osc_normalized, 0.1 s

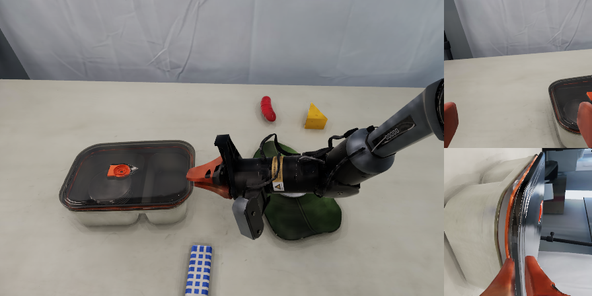R 322 32 86, 20 93 -30, 7 29 95, 9. L 182 310 194, 98 7 -18, 5 -99 -11, 99. Camera -7 -6 485, 71 -1 -70, 1 -100 2

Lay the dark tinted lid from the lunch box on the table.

[0.000, 0.000, 0.051, 0.012, -0.001, -0.002, 1.00, 0.000, 0.000, 0.000, 0.000, 0.000, 0.000, -1.00]
